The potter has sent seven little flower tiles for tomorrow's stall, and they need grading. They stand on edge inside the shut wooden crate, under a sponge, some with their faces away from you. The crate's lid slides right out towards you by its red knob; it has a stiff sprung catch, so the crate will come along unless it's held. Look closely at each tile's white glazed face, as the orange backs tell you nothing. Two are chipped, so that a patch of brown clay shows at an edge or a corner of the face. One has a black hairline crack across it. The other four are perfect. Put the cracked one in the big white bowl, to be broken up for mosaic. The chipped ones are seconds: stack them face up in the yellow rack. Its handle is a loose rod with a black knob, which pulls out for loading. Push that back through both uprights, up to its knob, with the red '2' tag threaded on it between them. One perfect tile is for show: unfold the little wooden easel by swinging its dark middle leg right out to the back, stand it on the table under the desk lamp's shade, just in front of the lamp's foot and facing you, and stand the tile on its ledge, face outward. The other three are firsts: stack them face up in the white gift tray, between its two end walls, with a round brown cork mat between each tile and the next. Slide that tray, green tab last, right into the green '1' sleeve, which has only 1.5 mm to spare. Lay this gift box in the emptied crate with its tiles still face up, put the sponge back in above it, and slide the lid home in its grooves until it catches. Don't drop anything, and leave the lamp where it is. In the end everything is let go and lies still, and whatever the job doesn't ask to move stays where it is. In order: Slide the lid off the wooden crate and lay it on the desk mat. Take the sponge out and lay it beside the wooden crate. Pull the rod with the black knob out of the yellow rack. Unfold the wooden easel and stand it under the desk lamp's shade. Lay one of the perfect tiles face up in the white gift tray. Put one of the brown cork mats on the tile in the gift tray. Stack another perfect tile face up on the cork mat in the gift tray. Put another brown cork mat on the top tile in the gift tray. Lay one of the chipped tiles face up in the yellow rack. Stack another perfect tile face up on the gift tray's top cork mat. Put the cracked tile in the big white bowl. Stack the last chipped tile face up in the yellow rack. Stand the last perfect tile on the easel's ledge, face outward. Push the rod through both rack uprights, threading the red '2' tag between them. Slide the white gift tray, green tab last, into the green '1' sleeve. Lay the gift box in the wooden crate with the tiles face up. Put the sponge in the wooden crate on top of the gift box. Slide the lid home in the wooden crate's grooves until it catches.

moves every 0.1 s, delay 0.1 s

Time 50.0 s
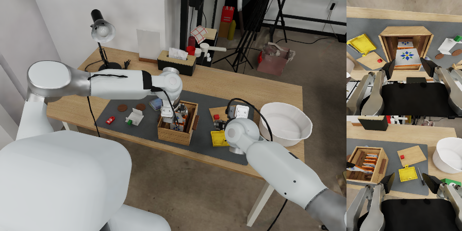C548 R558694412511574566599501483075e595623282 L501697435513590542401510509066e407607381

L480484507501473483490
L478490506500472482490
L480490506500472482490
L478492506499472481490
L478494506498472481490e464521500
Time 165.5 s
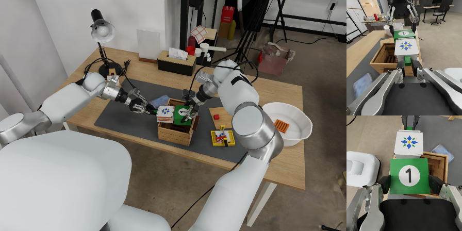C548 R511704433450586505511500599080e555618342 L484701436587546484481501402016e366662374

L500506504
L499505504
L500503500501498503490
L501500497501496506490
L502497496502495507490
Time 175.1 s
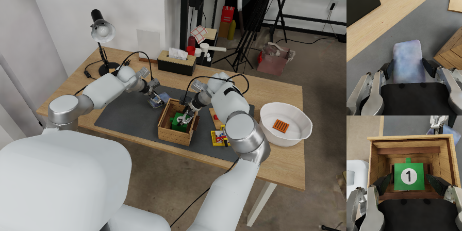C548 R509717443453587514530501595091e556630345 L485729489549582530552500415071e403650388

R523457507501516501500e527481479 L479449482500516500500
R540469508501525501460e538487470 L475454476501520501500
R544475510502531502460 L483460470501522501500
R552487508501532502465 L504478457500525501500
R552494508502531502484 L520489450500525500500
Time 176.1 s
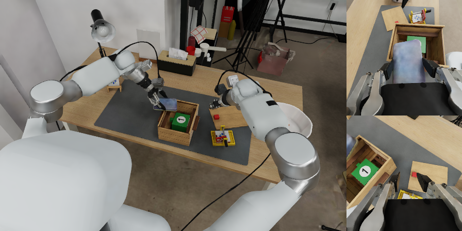C548 R556715453486584552597499526047e577627326 L499707451557582490482500402071e400637388

R515531501500512501500 L541511470500512500500
R506513503501506501500e496496504 L523524483500506501500
R501504501e494486505 L509533492
R501499501 L500531498
R500498501 L500524498e503517500
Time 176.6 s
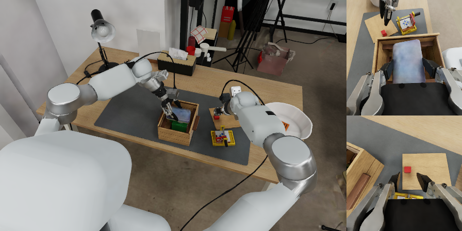C548 R560723453491584554599500515047e577630326 L509717444555582485473501404071e409640389

L502512498e503511500
Re496493503 L504504497
Re496493503 L503501497499501500530
L502501497499501500530
L502502498500500499522
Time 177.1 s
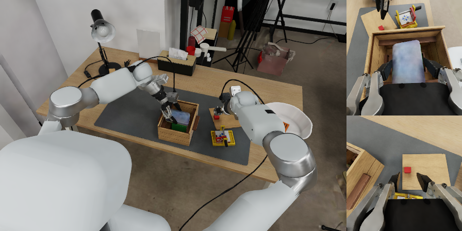C548 R560723454491584554599500516047e576628327 L509720444555582484472500404095e410643389

L501501499500500500507
hold
hold
hold
hold
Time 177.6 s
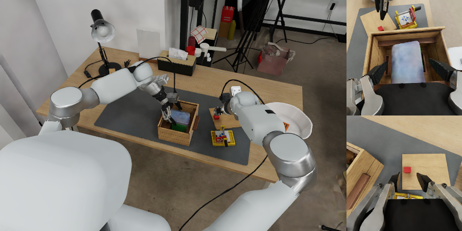C548 R560723454491584554599500516047e576629328 L509720443555582484472500404101e409643389

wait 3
R499508503 L499489500
R499515506 L497477501
R499526508 L483471505500498498500
R501531510e486511517 L470472509499496497500
R501528509e485509517 L448485515499493496500
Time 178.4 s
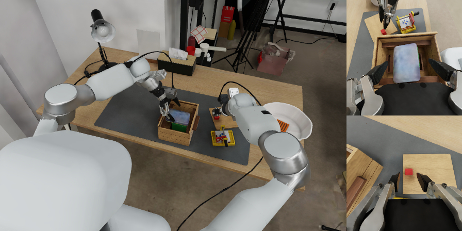C548 R558730457490583554599501516047e573632331 L503711445556581485475500403101e403640388

R504522508 L438494517499491494500
R504514507 L446501514499493495500
R502511505 L463503507499495497500
R502506502500500500460 L487501499
R502503501500500500460e496498503 L495500499e494506498
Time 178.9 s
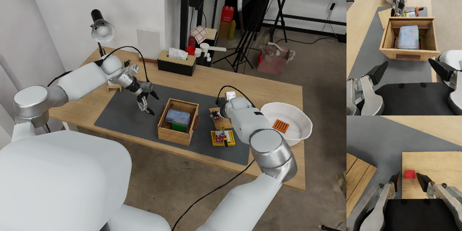C548 R558737460490584554599501516031e569635336 L481710452562578492486501401101e385640385

R503501500500500499464e497496502 L502500498e499506500
R502501499499500499475 L501500498
R502501499500500499475
R502501499500500500475
hold
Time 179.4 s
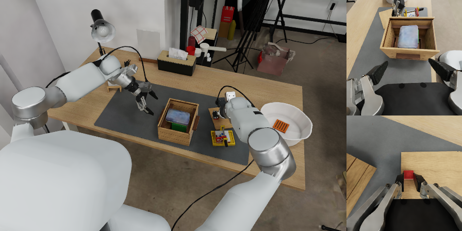C548 R558737460491584554599500516026e568634337 L481710451562578491485501401101e384641385

hold
hold
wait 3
R500492500 L505511499500505500500
R500484500 L510521497500510500500
R499470501 L516530497500510500500
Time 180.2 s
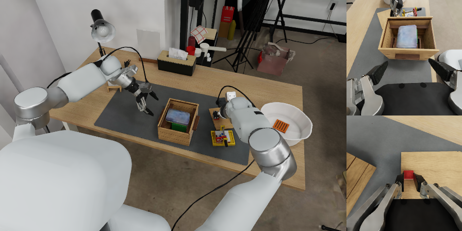C548 R559735460491584553599500516026e568632336 L483713450562577486478500402101e387643386

R498460503 L517531498500508500500
R492452497501495500490 L512524499500504501500
R485447491501490501490e502463487 L508515500
R480444483501484501490e503458482 L503506502500499500460
R479443477501481499490 L501503501500500500460
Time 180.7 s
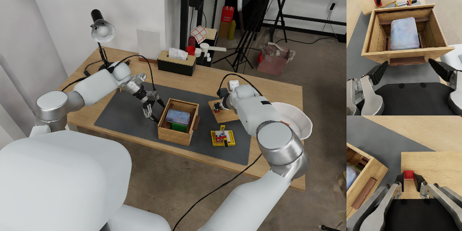C548 R554714455483584551596501529026e571619330 L489723449561577482471500404092e398648388

R474450471501482500490 L500501501500500500460
R468458467501483501490 L500501500500500500460
R463472461501485500490 L501501500500500500460
R460480457501487500490e505471472 L501501500500500500460
R455489452500488501490e504474472 Le501494501
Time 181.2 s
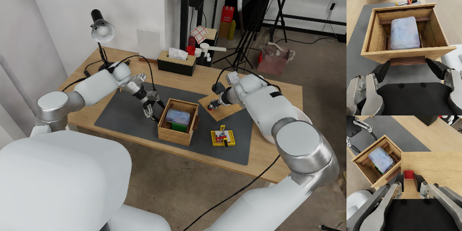C548 R540697438471584546584500554026e574605317 L489723449561577482471500404090e398648388

R454494449500489501490 Le501493501
R454497448500489501490
R452497447500489500490
R453497448501489500490
R452498447500489500490
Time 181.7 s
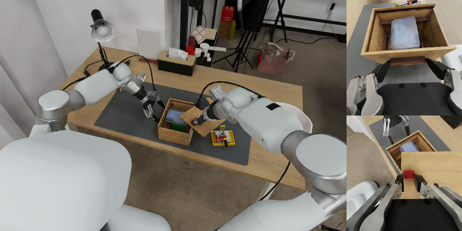C548 R519696413463584540573500568026e577597305 L489723449561577482471500404090e398647388

R454500447500488501490e500488481
R454501448500488501490e498488484
R457507449500486500490
R457512450500483500490
R461524454500478501490
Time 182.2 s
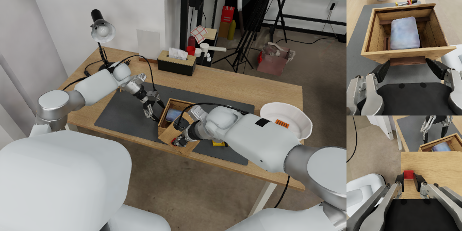C548 R498699388455584530555500583026e578595299 L489723449561577482471500404090e398647388

R463533457500474501490
R475532473499480501490
R486525490499487500490 Le501493500
R497514505500495500490 Le501492500
R500506508e501509509
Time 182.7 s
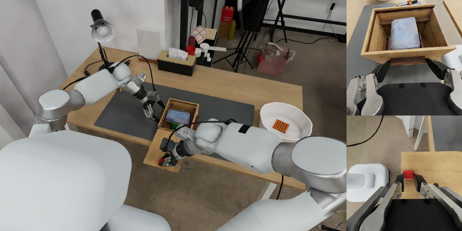C548 R488712377448584516529500596026e576598307 L489723449561577482472500404090e399646388

R500501506e503507504
R498498503
R497498501
R497498501
R497498501
R498497501
R499498501
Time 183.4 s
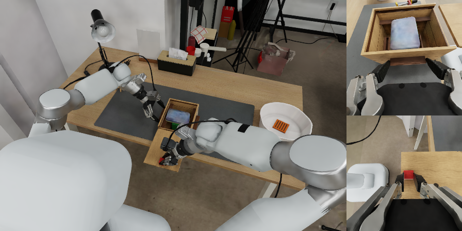C548 R489713379447584516529500596026e576599309 L489723449561577482471500404090e399645388

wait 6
R501500502499499500490
R502501505
R502502505
R502502504
R502502505
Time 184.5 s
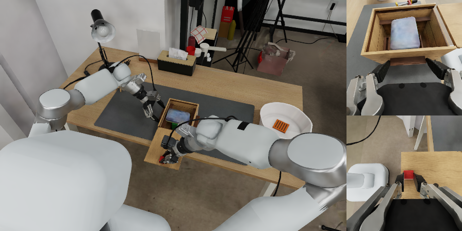C548 R489712381447584515528501596026e576599310 L489723449561577482471500404090e399645388

R503502507
R503502507
R502501506
R502501507
R502501507
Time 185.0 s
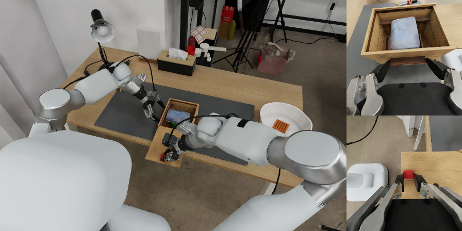C548 R490713384447584515528501596026e575600312 L489723449561577482471500404090e399645388

R502501505
R501501502
hold
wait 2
R503501509
R506500519
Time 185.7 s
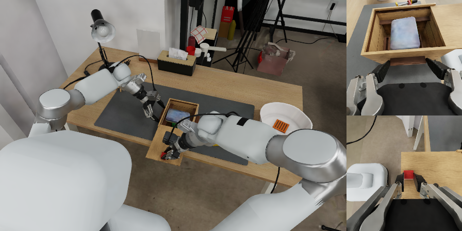C548 R491713386447584514528501596026e574601314 L489723449561577482471500404090e399645388

R510500533
R512500541
R513500546
R514500547e493519523
R514500547e494522523
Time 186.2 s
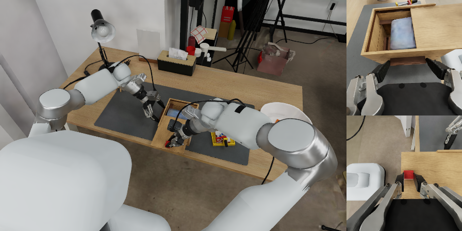C548 R496713404447584514527501596026e569604323 L489723449561577482471500404090e399645388

R513500547
R512500540
R510500534
R508499526
R506499520
